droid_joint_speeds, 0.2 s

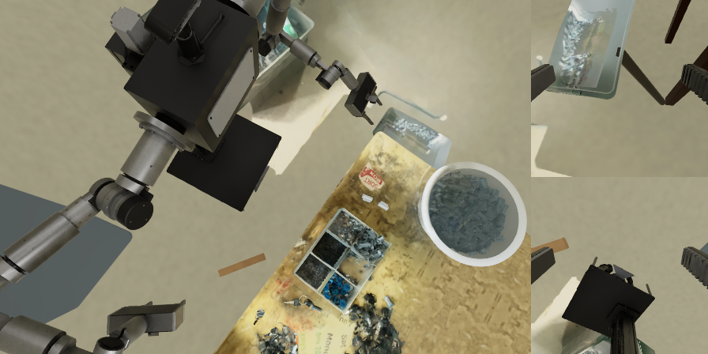R joints 108 27 -102 -106 117 90 68, 252 -596 93, 0 0 -100, -86 -51 0, 92. L joints -80 -87 103 -102 17 45 -21, 603 405 -185, 76 3 -65, 2 -100 -2, 92. Torso joints 621. Base. Head 0 28. Camera 408 -263 972, -8 16 -98, 88 47 0

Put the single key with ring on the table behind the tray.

[0.00, 0.00, 0.00, 0.00, 0.00, 0.00, 0.00, 0.00, 0.00, 0.00, 0.00, 0.00, 0.00, 0.00, 0.00, 0.00, 0.000, 0.048, 0.012, 0.01, 0.00, 0.00]
